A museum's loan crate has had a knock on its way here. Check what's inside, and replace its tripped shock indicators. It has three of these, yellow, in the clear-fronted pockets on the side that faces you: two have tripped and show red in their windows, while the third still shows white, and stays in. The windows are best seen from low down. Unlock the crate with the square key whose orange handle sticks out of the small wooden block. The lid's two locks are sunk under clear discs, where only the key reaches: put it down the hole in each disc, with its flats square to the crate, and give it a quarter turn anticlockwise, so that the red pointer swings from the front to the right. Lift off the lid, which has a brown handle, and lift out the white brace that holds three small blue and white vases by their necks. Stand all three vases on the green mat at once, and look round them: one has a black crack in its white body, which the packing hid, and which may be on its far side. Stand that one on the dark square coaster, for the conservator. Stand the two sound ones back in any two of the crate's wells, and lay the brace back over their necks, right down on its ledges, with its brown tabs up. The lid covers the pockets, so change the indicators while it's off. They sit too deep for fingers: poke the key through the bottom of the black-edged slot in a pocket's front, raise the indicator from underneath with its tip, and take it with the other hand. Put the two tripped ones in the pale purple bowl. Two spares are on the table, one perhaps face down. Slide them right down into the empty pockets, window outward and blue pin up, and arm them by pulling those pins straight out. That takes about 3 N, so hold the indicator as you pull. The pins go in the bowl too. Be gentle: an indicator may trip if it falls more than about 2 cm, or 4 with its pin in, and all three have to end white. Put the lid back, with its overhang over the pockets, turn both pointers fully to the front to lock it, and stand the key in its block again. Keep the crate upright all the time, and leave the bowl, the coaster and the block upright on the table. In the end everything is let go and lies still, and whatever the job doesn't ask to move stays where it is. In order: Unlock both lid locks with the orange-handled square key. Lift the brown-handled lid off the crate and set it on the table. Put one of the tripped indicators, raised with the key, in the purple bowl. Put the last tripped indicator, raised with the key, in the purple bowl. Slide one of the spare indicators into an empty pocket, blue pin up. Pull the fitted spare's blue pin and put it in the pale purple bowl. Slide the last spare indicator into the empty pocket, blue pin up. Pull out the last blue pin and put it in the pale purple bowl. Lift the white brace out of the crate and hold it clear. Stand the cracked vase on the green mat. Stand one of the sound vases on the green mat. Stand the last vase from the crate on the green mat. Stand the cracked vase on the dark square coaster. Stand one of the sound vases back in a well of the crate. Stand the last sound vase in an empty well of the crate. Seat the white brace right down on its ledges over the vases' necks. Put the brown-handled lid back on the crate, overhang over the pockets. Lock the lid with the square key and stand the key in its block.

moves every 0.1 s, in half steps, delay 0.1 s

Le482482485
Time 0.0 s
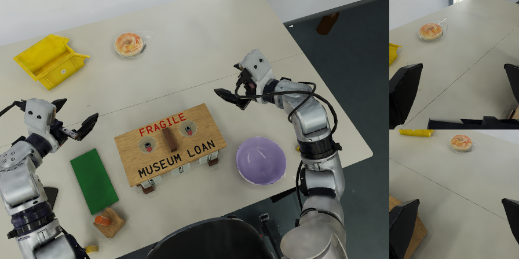C565 R515630346427542554558497581082e563626281 L432634325541531586590504456083e436624243

Le467458473
L504500499e462440471
L510502502e471432481
L508508503500500494500e480428491
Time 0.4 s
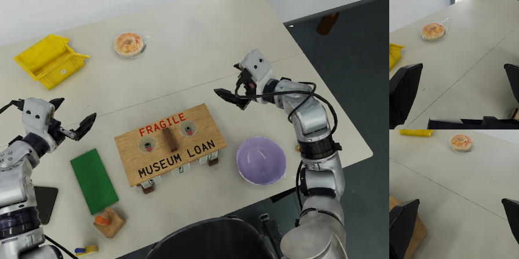C565 R515630346427542554558497581082e563626281 L431633325540532586589507456083e432618240

L502512501498498493500e490442498
L484504498501494496500
L468484499506490500500
L464460506512488502500
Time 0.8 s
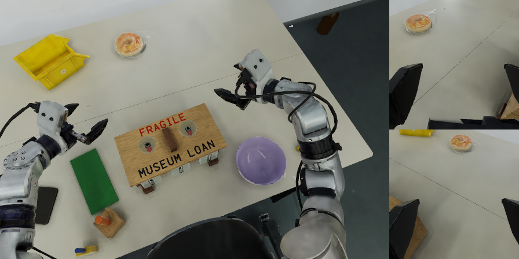C565 R515630346427542554558497581082e563626281 L435638324544535582588502452083e430610240

L470462506510490502500
L482474504508494501500
L489488502504496499500
L496494501
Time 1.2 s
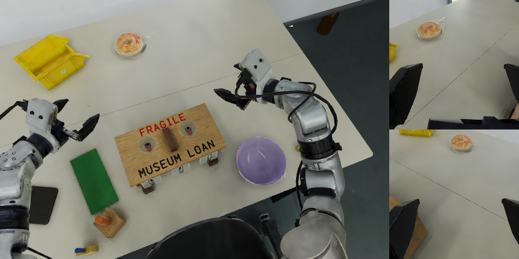C565 R515630346427542554558497581082e563626281 L432634325541532585589504455083e430609239

L497496501
hold
hold
hold
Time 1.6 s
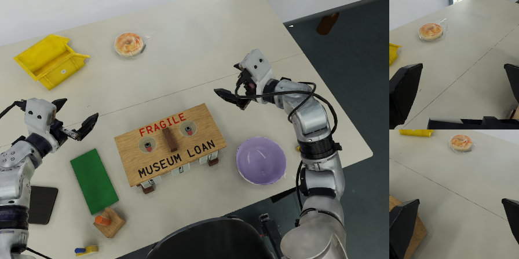C565 R515630346427542554558497581082e563626281 L432634325541531586590505456083e429608239

hold
L503498492502498501500
L506498485
L519498466509496499500
L527496450514492497500
L540488427522488497500
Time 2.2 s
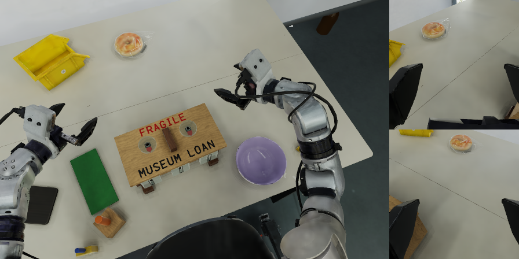C565 R515630346427542554558497581082e563626281 L431635319536530589592507461083e428607231

L553478415527488495500
L562474401532486495500
L564470396536486494500
L558480389534486495500
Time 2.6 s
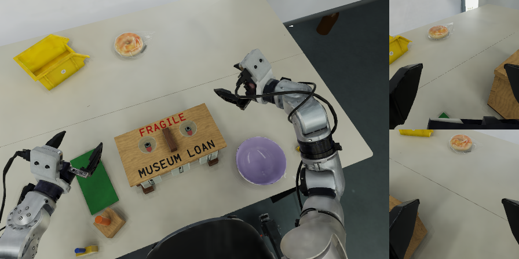C565 R515630346427542554558497581082e563626281 L437634301524516596596511474083e427602215

L552494383528488493500
L539516376519492490500
L530532372511496487500
L520546369505498487500
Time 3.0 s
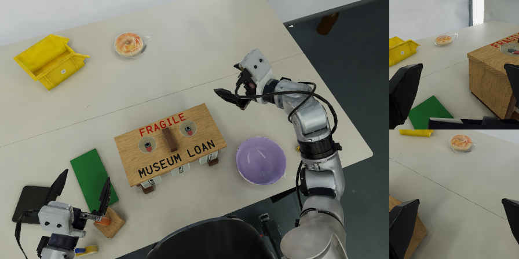C565 R515630346427542554558497581082e563626281 L442635283516504599598511483083e429599208

L515554367500498487500
L516554376498498487500
L514552386496500488500
L511538417496502492500
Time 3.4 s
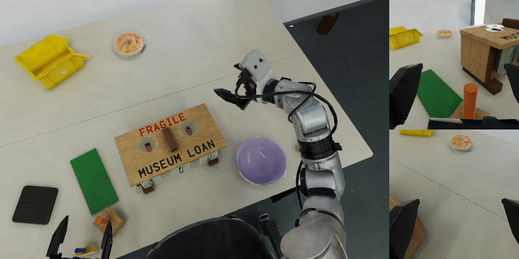C565 R515630346427542554558497581082e563626281 L444644262512500599599505488083e430604203

L509528440496502494500
L509516465495502496500
L510514478492502497500
L509512486492502497500
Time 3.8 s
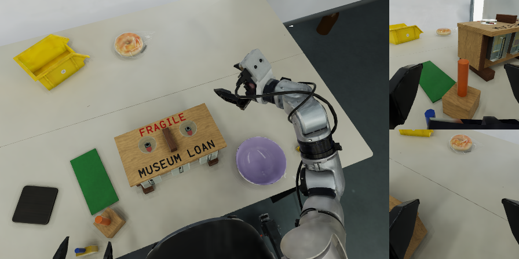C565 R515630346427542554558497581082e563626281 L444646255513498599599504488083e431609200

L508514484491500497500
L508514484491500497500
L508514484491500497500
L508510490494502498500
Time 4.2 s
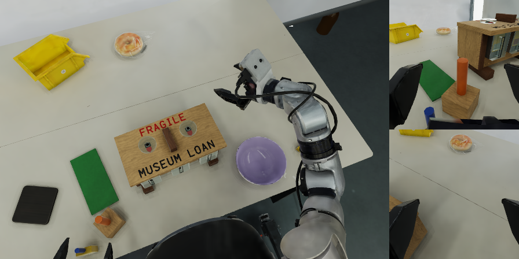C565 R515630346427542554558497581082e563626281 L445647254513499599599503487083e431609199

L505508493
L502504494
L501502496
hold
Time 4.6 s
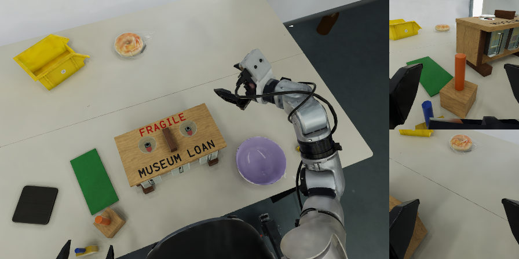C565 R515630346427542554558497581082e563626281 L445648253513501599599502487083e431609199

hold
hold
hold
L499502504500494500462
L500506506500490500462
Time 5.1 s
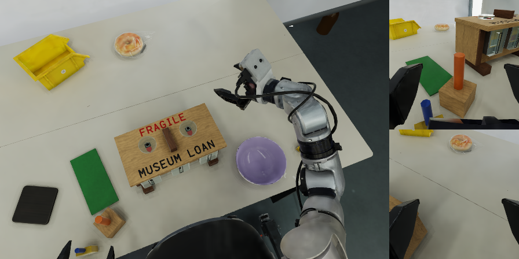C565 R515630346427542554558497581082e563626281 L445648253513501599599502487075e432609199

L502512513500476500476
L503516522500466500495
L504518531500456500500
L502520535499450502500
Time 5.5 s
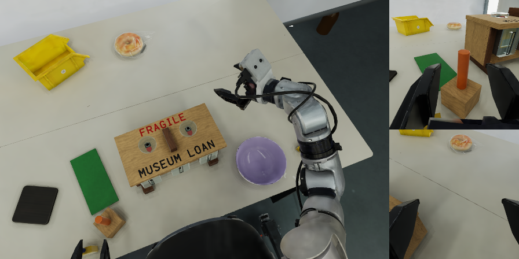C565 R515630346427542554558497581082e563626281 L445651256493501600600501507045e434614196

L502522535497446501500
L502522535497444501500
L500520534497448501500
L498518535499454504500
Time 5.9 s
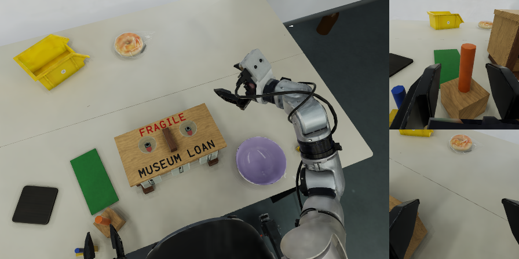C565 R515630346427542554558497581082e563626281 L446655261464502593593500536045e438623194

L493512531499468504500
L490508526497478501500
L489502517497488501500e518518496
L493498512e516512491
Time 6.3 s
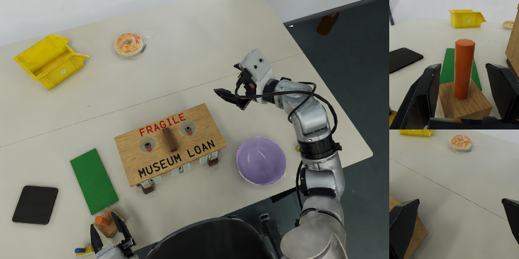C565 R515630346427542554558497581082e563626281 L444658266447503585585501553045e443633196

L497494509
L499492508
L501492504
L501492503
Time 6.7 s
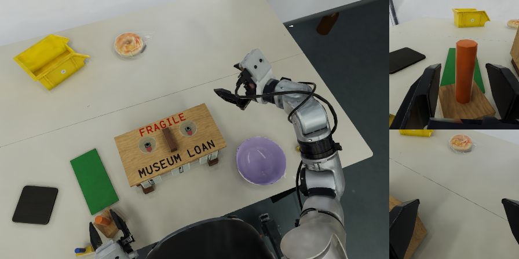C565 R515630346427542554558497581082e563626281 L443658267445503583583503555045e445634195

L503494503503502499460
L503494503503502499460
L501496503503500499471
L499496502503500499485
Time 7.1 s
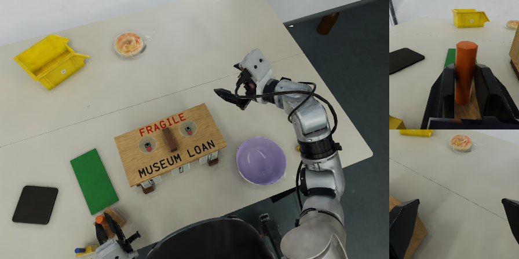C565 R515630346427542554558497581082e563626281 L444658267445503584584502555016e445634195

L499496502503500499485
L500498500501500498485
L500496500
L500494500
L500486500
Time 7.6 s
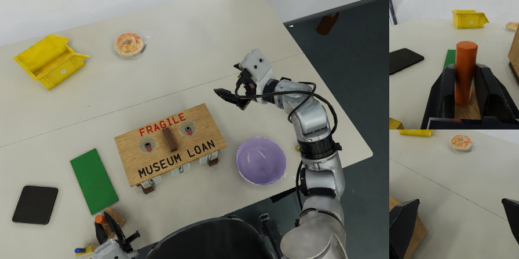C565 R515630346427542554558497581082e563626281 L444657267445503584584500555016e445634195

L500480500
L500468500
L500458500e497484486
L498456499e497482484
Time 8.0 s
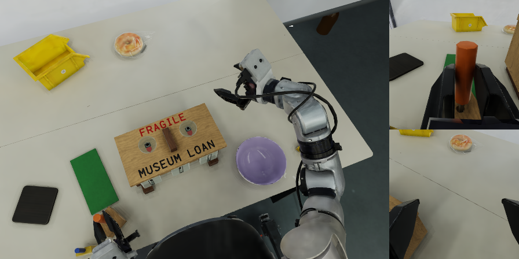C565 R515630346427542554558497581082e563626281 L444653267446503584584500554016e443632194

L497456501
L499464504
L499476502
L498488499
